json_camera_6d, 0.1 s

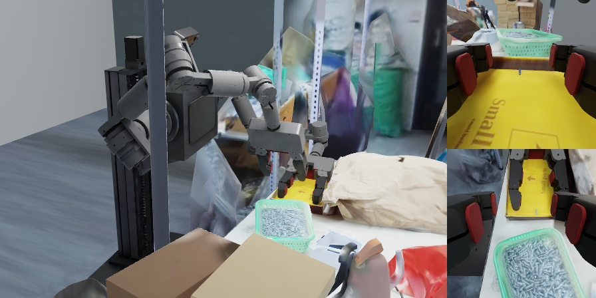R 222 84 1903, 22 55 80, 93 13 -35, 106. L 280 172 1963, -34 44 -83, -94 -10 33, 106. Base. Head 0 30. Camera 884, 0 -94 -34
{"right": {"position": [0.222, 0.084, 1.903], "rotation": [0.296, -0.824, 0.483, 0.929, 0.131, -0.345], "gripper": 0.106}, "left": {"position": [0.280, 0.172, 1.963], "rotation": [-0.061, -0.894, -0.444, -0.938, -0.101, 0.331], "gripper": 0.106}, "base": [0.000, 0.000, 0.000], "head": [0.000, 0.524]}

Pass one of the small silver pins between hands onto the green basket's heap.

{"right": {"position": [0.222, 0.084, 1.903], "rotation": [0.296, -0.824, 0.483, 0.929, 0.131, -0.345], "gripper": 0.106}, "left": {"position": [0.281, 0.175, 1.963], "rotation": [-0.069, -0.894, -0.443, -0.939, -0.092, 0.332], "gripper": 0.106}, "base": [0.000, 0.000, -0.001], "head": [0.000, 0.524]}
